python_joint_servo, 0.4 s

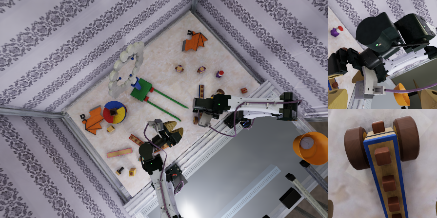R joints 42 83 58 -64 -8 -80, 162 -125 87, -9 10 -99, 84 55 -2, 91. L joints -17 68 35 28 74 -52, 214 60 267, -5 -100 -3, -53 0 85, 66. Camera 259 98 950, 9 -6 -99, -65 -76 -1
right.servo_j([0.734, 1.456, 1.019, -1.117, -0.140, -1.402])
right.gripper.move(0.091)
left.servo_j([-0.303, 1.194, 0.618, 0.488, 1.287, -0.915])
left.gripper.move(0.066)

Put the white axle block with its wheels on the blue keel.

right.servo_j([0.633, 1.369, 1.046, -1.217, -0.102, -1.099])
right.gripper.move(0.092)
